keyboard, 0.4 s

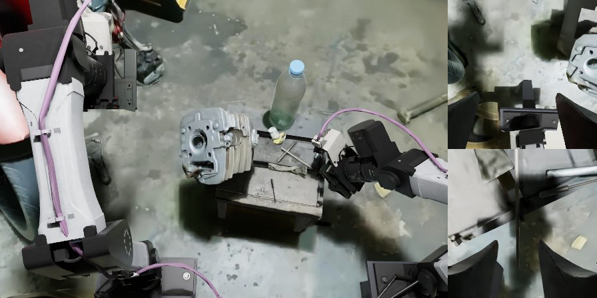R 276 851 301, -39 87 30, 59 -2 81, 45. L -217 570 351, 1 89 45, 100 0 0, 87. Camera 872, 0 91 41, 100 0 0

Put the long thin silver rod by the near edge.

R> d1 f6 s2 k1 l1 x1
